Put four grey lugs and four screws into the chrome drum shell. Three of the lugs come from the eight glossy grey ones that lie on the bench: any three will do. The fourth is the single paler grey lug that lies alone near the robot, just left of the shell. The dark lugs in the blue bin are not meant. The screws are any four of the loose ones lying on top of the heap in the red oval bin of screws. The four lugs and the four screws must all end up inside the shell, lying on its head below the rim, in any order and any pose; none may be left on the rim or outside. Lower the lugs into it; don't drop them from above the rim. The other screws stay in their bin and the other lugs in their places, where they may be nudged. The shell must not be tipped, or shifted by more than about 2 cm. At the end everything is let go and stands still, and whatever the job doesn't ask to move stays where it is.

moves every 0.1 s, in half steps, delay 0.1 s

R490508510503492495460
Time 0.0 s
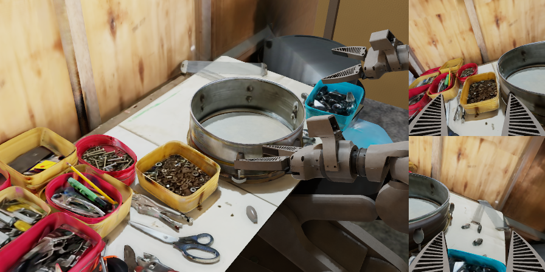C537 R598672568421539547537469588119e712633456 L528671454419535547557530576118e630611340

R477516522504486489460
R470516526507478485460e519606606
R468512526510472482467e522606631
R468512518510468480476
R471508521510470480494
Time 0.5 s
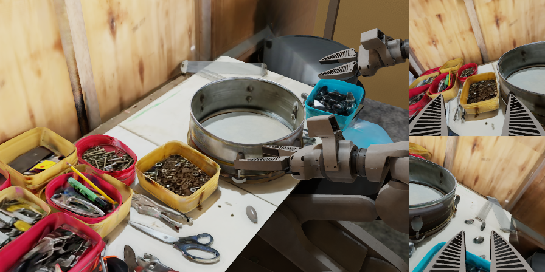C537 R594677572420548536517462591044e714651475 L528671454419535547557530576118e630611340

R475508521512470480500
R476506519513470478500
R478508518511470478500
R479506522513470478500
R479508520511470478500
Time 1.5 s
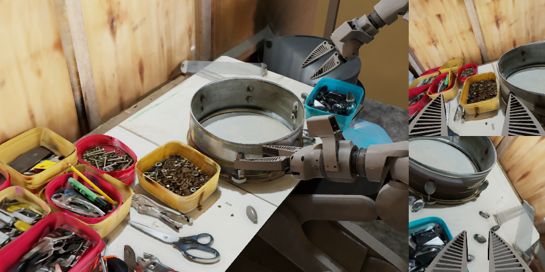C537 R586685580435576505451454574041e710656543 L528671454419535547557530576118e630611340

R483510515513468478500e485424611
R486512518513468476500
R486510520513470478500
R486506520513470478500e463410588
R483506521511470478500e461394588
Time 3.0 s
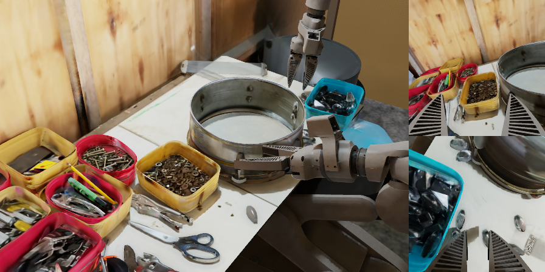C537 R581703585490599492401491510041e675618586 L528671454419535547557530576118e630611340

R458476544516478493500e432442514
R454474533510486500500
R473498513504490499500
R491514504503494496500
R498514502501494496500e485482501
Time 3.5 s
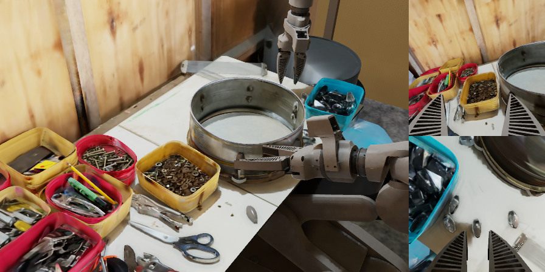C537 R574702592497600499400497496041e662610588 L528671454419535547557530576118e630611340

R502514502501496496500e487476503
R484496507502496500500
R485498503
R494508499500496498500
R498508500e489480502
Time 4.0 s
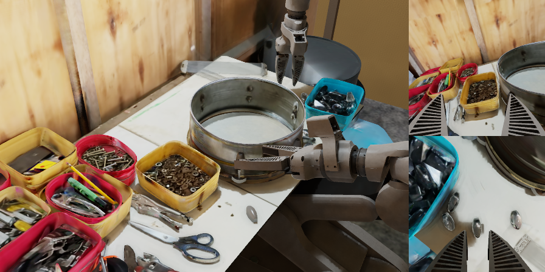C537 R574705593500600500400500493041e659607589 L528671454419535547557530576118e630611340

R500506498e493480503
R487488503
R490494500
R495498497
R496498497
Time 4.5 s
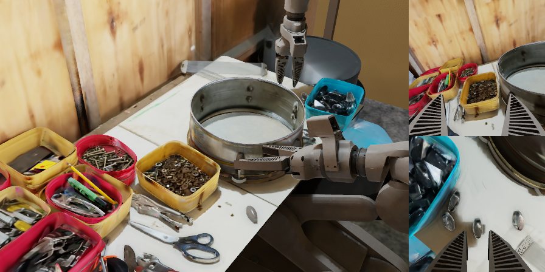C537 R575706593501600501400501492041e658605589 L528671454419535547557530576118e630611340

hold
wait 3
R500504500500498500495
R500508498500498500495
R502512500500498500495
R504516501e498484502
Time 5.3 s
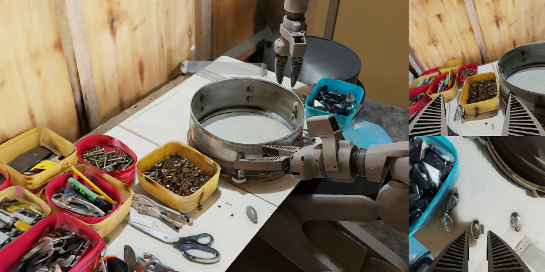C537 R574706592500600500400500491036e658605589 L528671454419535547557530576118e630611340

R506516501e496480501
R495502505502496502500
R495504503
R505512503
R505514503e494486501
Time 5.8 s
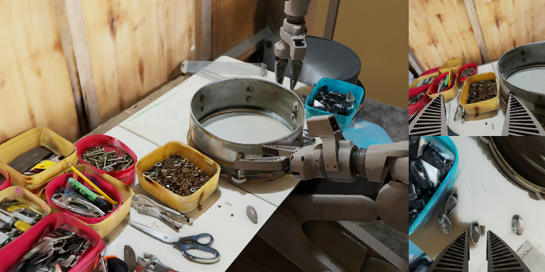C537 R573709592499600500401499489034e657602589 L528671454419535547557530576118e630611340

R507516504e492484500
R495504505
R495506503
R504514501500498498500
R506516499
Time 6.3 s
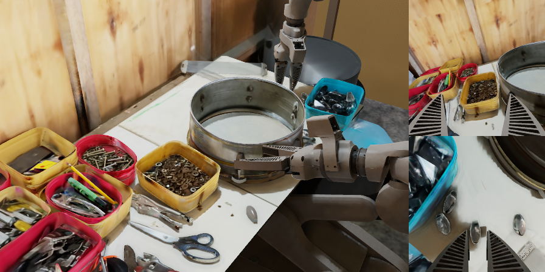C537 R573711592499600500401499489034e656601589 L528671454419535547557530576118e630611340

R508518500e494490501
R508518502e492486500
R497504504
R495502503
R502508500
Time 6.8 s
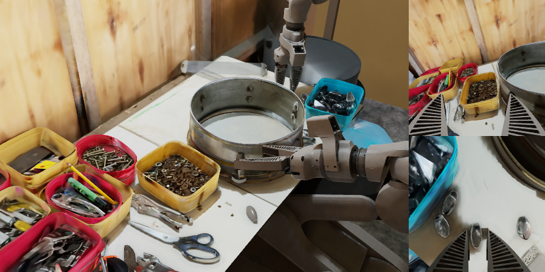C537 R574714592500600500401500488034e655600589 L528671454419535547557530576118e630611340

R504510501
R506510499
R508510500
R508512500e494488499
R508512502e494486501
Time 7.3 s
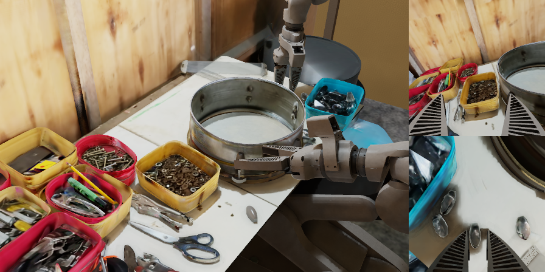C537 R574716592500600500401500488034e654599589 L528671454419535547557530576118e630611340

R497502505
R497502504
R504508501
R504510499
R506510499
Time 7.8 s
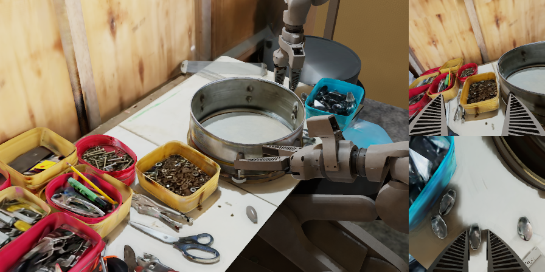C537 R573716592500600500401500488034e653598589 L528671454419535547557530576118e630611340

R508510502
R508512502
R508512502
R506512501e494492499
R506510501e494492499
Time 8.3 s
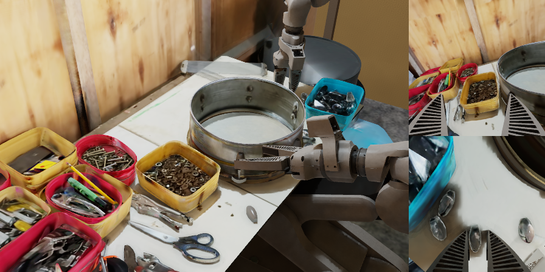C537 R573717592500600500401500488034e653598589 L528671454419535547557530576118e630611340

R500500500
hold
R502500500
hold
R504498503500500500495
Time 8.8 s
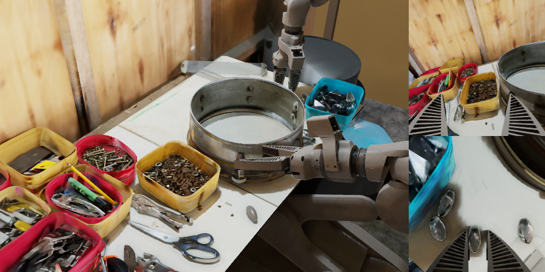C537 R573717592500600500401500488034e652597588 L528671454419535547557530576118e630611340

R504498501500500500495
R506500501500500500491
R506502501500500498491
R505502503500500498491
R505502503500500498491
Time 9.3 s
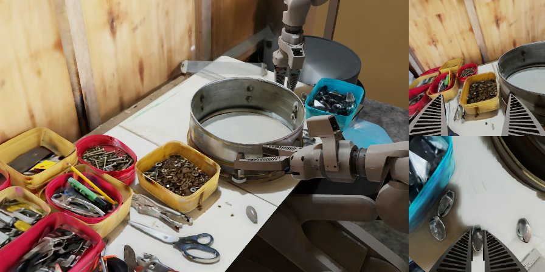C537 R573717592499600500401499487021e652597589 L528671454419535547557530576118e630611340

R506504501500500498495
R506504501500500498495
R504502501500500500495
R504502501500502500506
R502468498
R501434496500504500500
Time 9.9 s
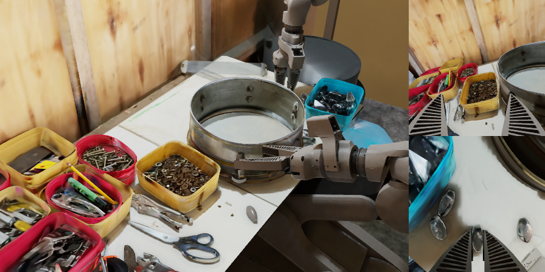C537 R574716592500600500401500488021e652596589 L528671454419535547557530576118e630611340

R488400489502510502500
R480384479502514502500
R470378465502518502500
R468384457502520502500
R465394444502520502500
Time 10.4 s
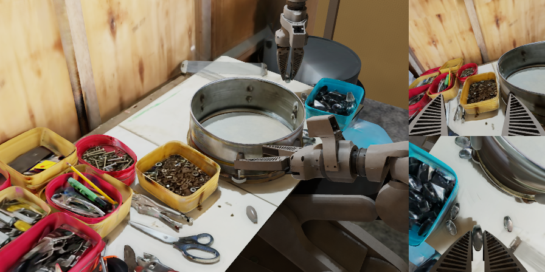C537 R572690584502600499400502501021e653585588 L528671454419535547557530576118e630611340

R463400433502520502500
R461414421502522502500e457430479
R459426414504524503500e444426472
R458446426505520503500
R461466433504516503500
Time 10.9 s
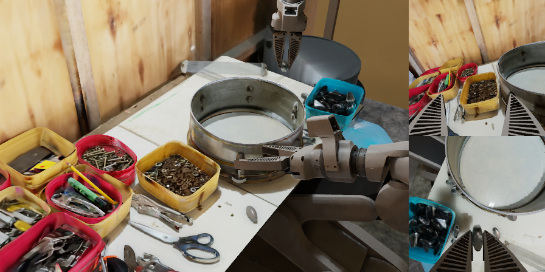C537 R563671564501600499402501520021e644573584 L528671454419535547557530576118e630611340

R466480436502516500500
R478488457502510500500
R478502457502510500500e462480476
R473512443502512502500e451486469
R468512438504514501500
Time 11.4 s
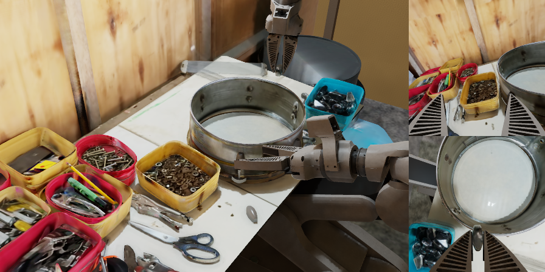C537 R558669551501600499405501531021e634569579 L528671454419535547557530576118e630611340

R478508457502510500500
R483528462502510500500
R478542457500512500500
R478552448500512500500
R485538464500508500500
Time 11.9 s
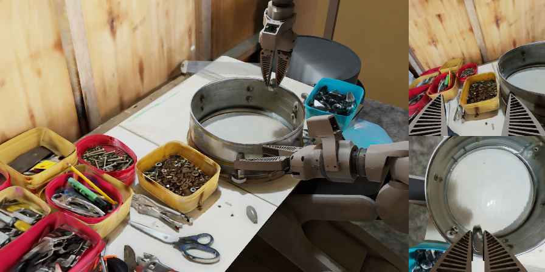C537 R552677538500600500409500542021e622573572 L528671454419535547557530576118e630611340

R492544472500508500500
R487556473500512500500
R490568469500512498500
R495550476500508500500
R496552481500506500500
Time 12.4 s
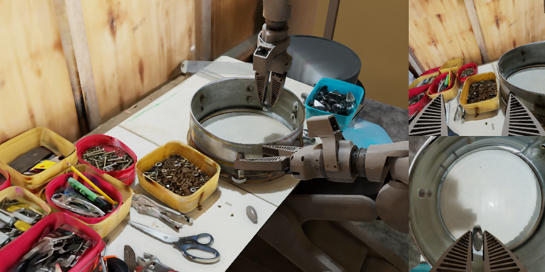C537 R549688532500600500412500548021e615582569 L528671454419535547557530576118e630611340

R493562486500508500500e481534484
R495570485500510500500e479536481
R494550489
R498544491
R499542496
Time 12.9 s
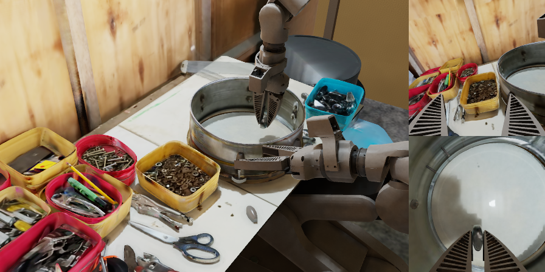C537 R548701529500600500416500553021e612590566 L528671454419535547557530576118e630611340

R498540498
R498532500e493504493
R496526499500502500500e492498490
R490514498
R490510500
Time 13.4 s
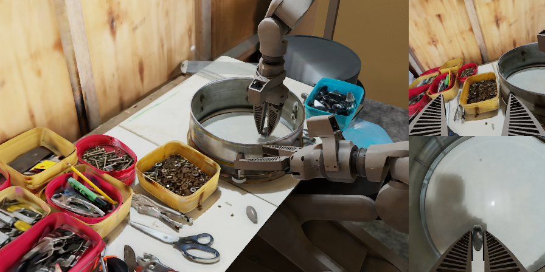C537 R549710528501600499416501554021e610594565 L528671454419535547557530576118e630611340

R498512500
R498512500
R496512499e495494495
R496512501e493492493
R490506500
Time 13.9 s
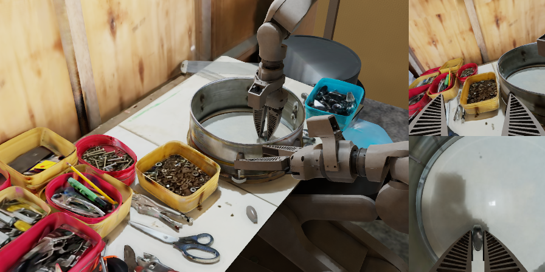C537 R549713528501600499416502555021e610594564 L528671454419535547557530576118e630611340

R492502500
R496500499
hold
hold
R498500502502500500522
R498500502502500500522
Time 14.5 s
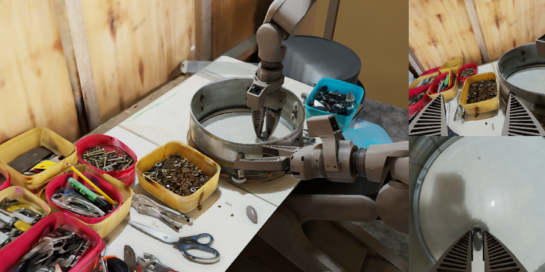C537 R548713528501600499416501554024e609594564 L528671454419535547557530576118e630611340

R498500502500500500514
hold
hold
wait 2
R502468502500498500500
R501436504500496502500
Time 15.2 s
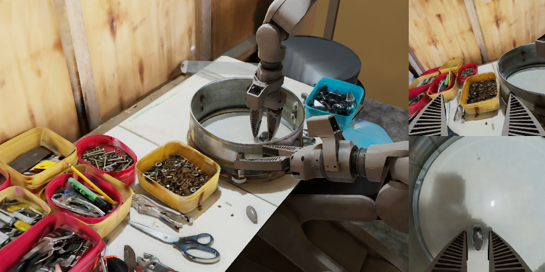C537 R548713528501600499416501554041e610592564 L528671454419535547557530576118e630611340

R496404518499492504500
R495386525497488504500
R491384543495482503500
R493388554495480503500
R494398566495480505500
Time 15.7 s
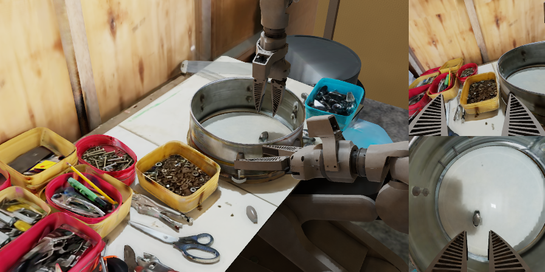C537 R550690534501600497411502545041e616577569 L528671454419535547557530576118e630611340

R495406574495478505500e565462540
R497428573493480505500e558482536
R499452565493484505500
R498460567495486503500
R496472540497492504500
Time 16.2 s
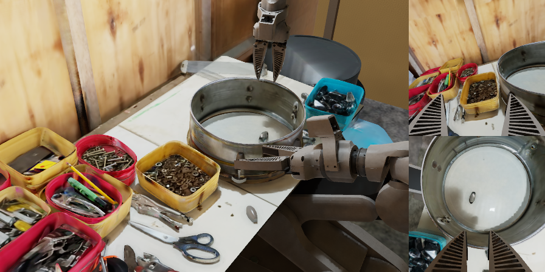C537 R550673552500600493404502529041e629569577 L528671454419535547557530576118e630611340

R497484544497490504500
R502492560496486501500
R503492574494486501500
R503496546496492501500e511496504
R503512544498492502500e507500504
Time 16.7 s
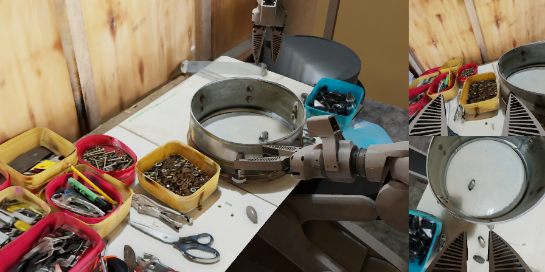C537 R551670566500599490402502519041e635571580 L528671454419535547557530576118e630611340

R493514552497486504500
R497526565495484503500
R506524540496490499500
R506536530496492499500
R503550535498490502500e490524500
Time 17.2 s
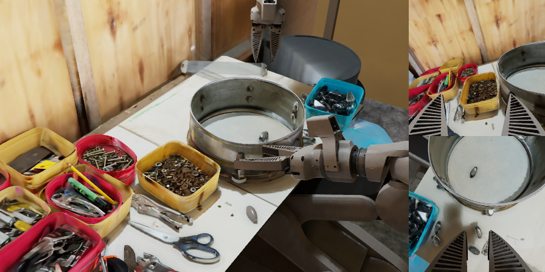C537 R550675579499599487400501509041e635577582 L528671454419535547557530576118e630611340

R504562542496488501500e486534499
R497534522498490502500
R498544512498492502500
R498560512498490502500
R501570515496490499500
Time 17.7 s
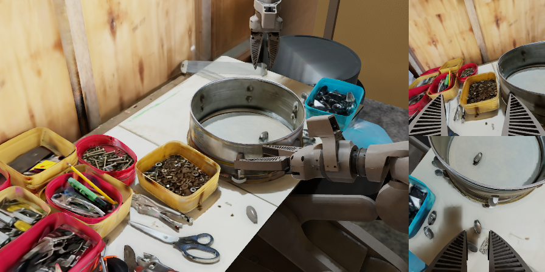C537 R551688586500599485400500501041e633584581 L528671454419535547557530576118e630611340

R499550506498494500500
R498542500e487518493
R495538497498498502500
R497536495
R497530493
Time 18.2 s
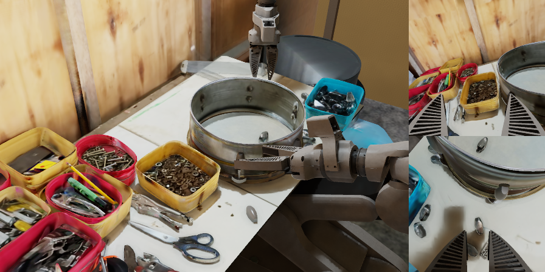C537 R552699588501599484400500498041e630591581 L528671454419535547557530576118e630611340

R495524495
R495518497500498502500
R495516495e491500494
R497512495e491498494
R493506496
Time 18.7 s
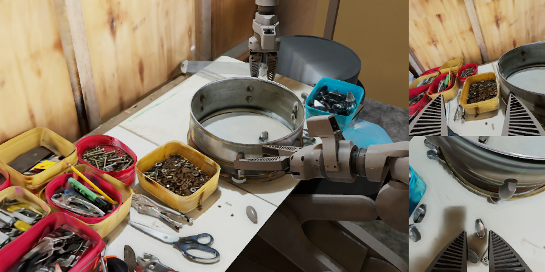C537 R552704588501599484400501498041e629594580 L528671454419535547557530576118e630611340

R491506496
R495510495
R497510495
R497504495
R497502495
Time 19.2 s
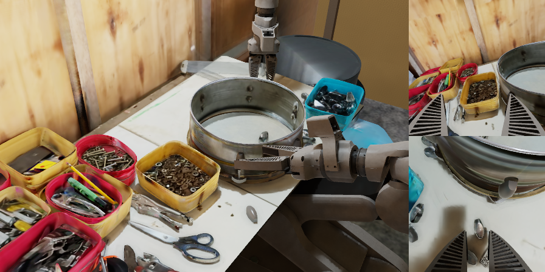C537 R552706588500599484400500498041e628595580 L528671454419535547557530576118e630611340

R496500497
R496500497
R497500495
R496500497
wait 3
R497516495498498500500
R497530493
R500534492
R499520496
R497514495
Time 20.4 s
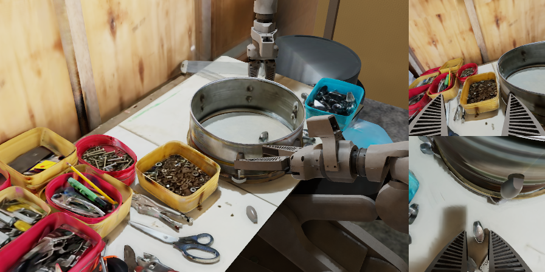C537 R551711587501599483400500497041e627598579 L528671454419535547557530576118e630611340

R496514497
R496514497
R498514498
R498512498
R498510500
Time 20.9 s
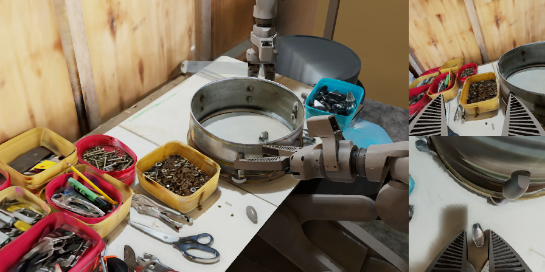C537 R551714586501599483400500497041e626601578 L528671454419535547557530576118e630611340

R498510500
R498510498
R498506498e489502492
R498502500500500498495e489500494
R497498504500498498495
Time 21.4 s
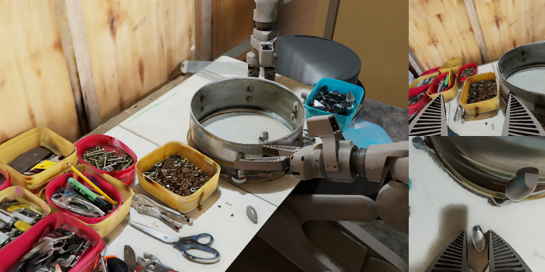C537 R551716586501598483400500497040e626602577 L528671454419535547557530576118e630611340

R500498502500498500491
R504502501500500500491
R504500503500500500491
R500498508502502500491
R501500504502500498491
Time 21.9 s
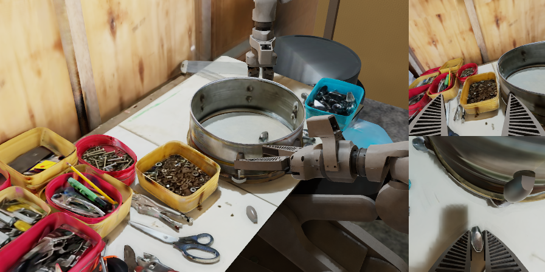C537 R551716585501598482400500496024e625602577 L528671454419535547557530576118e630611340

R502500502500500500491
R502500500500500500495
R502502498500500500495
R500500498500500500495
R500500502500500500506
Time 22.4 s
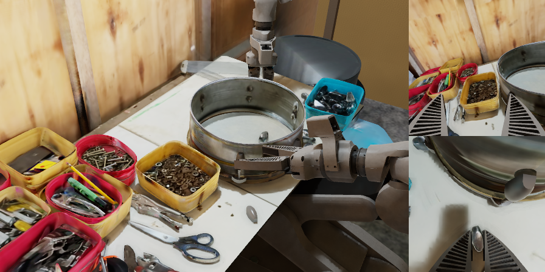C537 R551716586501598483400500496022e625602577 L528671454419535547557530576118e630611340

hold
hold
hold
hold
R500468498
R498436498500502500500
